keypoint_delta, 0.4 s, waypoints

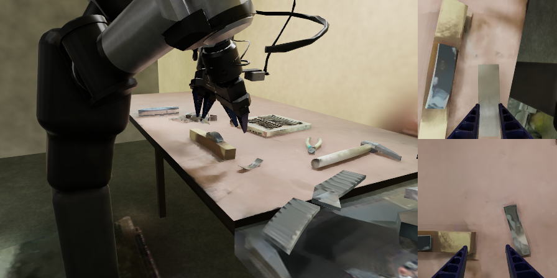R 90 214 796, 35 88 34, 46 15 -87, 42. L -24 212 927, -12 84 -52, -68 -45 -57, 22. Camera 328, 0 30 95, 100 0 0

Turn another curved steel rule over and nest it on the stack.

R508515480500497505513493501 L491499475543537555519506528
